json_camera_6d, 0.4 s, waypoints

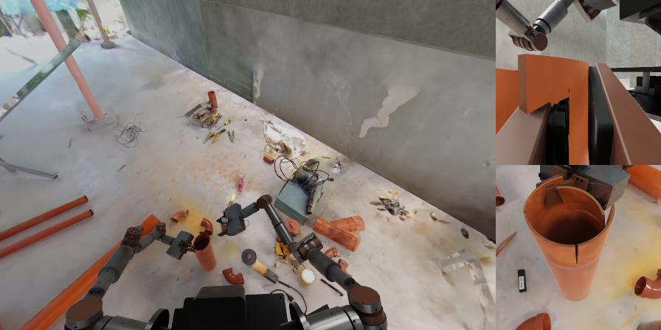R -148 338 1064, -77 54 34, -21 -72 67, 72. L -303 469 1094, 86 4 -50, -39 68 -61, 7. Camera 1486, 0 -69 -73
{"right": {"position": [-0.148, 0.338, 1.064], "rotation": [-0.598, -0.446, -0.665, -0.206, -0.717, 0.666], "gripper": 0.072}, "left": {"position": [-0.303, 0.469, 1.094], "rotation": [-0.320, -0.728, -0.606, -0.393, 0.684, -0.615], "gripper": 0.007}}

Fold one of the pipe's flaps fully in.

{"right": {"position": [-0.154, 0.343, 1.073], "rotation": [-0.603, -0.443, -0.663, -0.206, -0.717, 0.666], "gripper": 0.032}, "left": {"position": [-0.303, 0.474, 1.097], "rotation": [-0.312, -0.729, -0.610, -0.392, 0.683, -0.616], "gripper": 0.000}}
